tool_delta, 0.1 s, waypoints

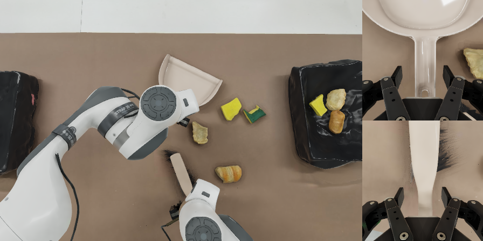R 60 808 -173, 0 100 -1, 94 0 35, 67. L -15 785 111, 4 100 7, 90 -1 -43, 67. Camera 856, 3 99 12, 100 -3 0

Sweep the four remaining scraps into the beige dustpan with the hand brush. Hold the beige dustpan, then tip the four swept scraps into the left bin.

R500500500500501501501 L508503508500500501501
